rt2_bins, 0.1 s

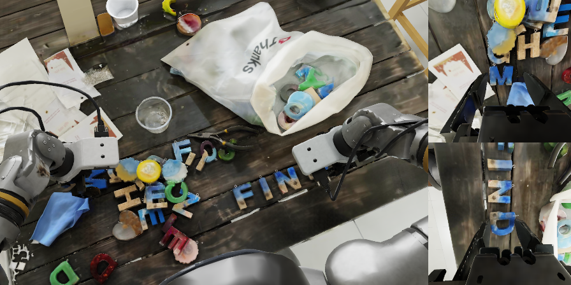R 185 -235 36, 0 26 -97, 100 3 1, 41. L 305 157 40, -6 -22 -97, -99 15 3, 60. Camera 84 4 701, 30 -11 -95, -34 -94 0

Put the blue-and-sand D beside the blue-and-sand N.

0 128 128 128 128 128 128 255 128 128 128 128 127 128 67
